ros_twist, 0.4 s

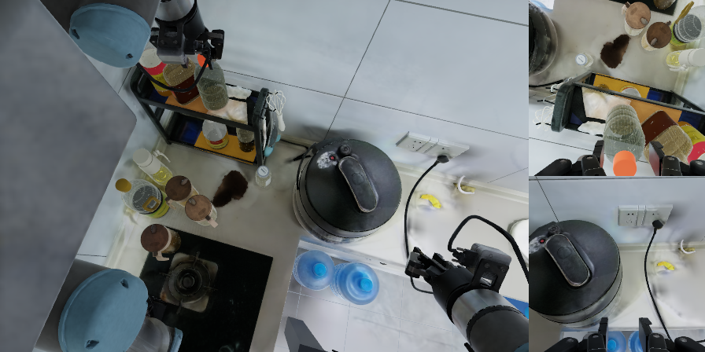R 373 -370 427, 48 -1 -88, -2 -100 0, 35. L 641 188 509, 15 3 -99, -21 98 0, 51. Camera 268 -62 1020, 30 8 -95, 26 -97 0

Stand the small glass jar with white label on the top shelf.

right_twist: {linear: {x: 0.000, y: 0.000, z: 0.000}, angular: {x: 0.00, y: 0.00, z: 0.00}}
right_gripper: {position: 0.036}
left_twist: {linear: {x: -0.009, y: -0.004, z: 0.004}, angular: {x: 0.00, y: 0.00, z: 0.00}}
left_gripper: {position: 0.050}
